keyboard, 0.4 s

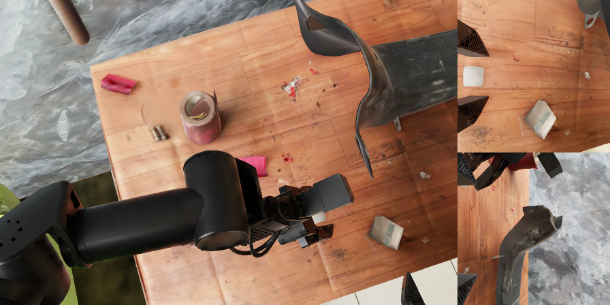R 325 786 67, -27 26 93, 96 -1 29, 103. L 176 926 157, 53 83 18, 33 0 -95, 52. Camera 944, 0 96 29, 100 0 0

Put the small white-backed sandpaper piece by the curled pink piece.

L> f1 x52
